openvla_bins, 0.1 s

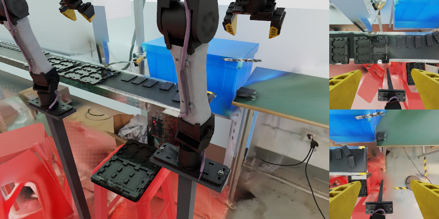R 251 -222 616, 27 55 79, 85 25 -46, 94. L -363 -400 940, 22 57 79, 87 25 -42, 94. Camera 439, 0 -86 -50

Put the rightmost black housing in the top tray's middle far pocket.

124 130 135 129 128 127 172 128 128 128 128 128 128 255
